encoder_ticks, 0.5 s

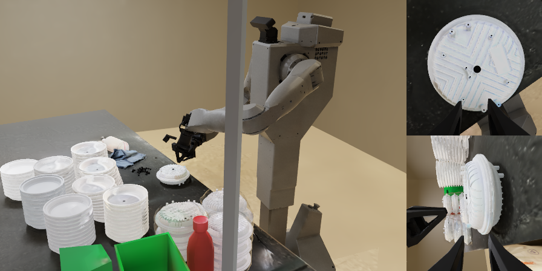R joints 7 -43 26 102 -118 -22 5, 494 -135 70, 62 76 -20, -12 -16 -98, 26. L joints 73 33 -98 -100 129 37 -57, 553 -10 120, 25 -12 -96, -44 -90 0, 28. Torso joints -88. Base. Camera 1035 1723 902, -31 -89 -34, -94 33 0
2132,1557,2343,3207,704,1793,2105,26,2880,2421,927,913,3513,2467,1397,28,-88,0,0,2048

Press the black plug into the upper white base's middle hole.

2132,1556,2343,3207,701,1793,2104,27,2880,2423,927,910,3513,2467,1396,30,-88,0,0,2048
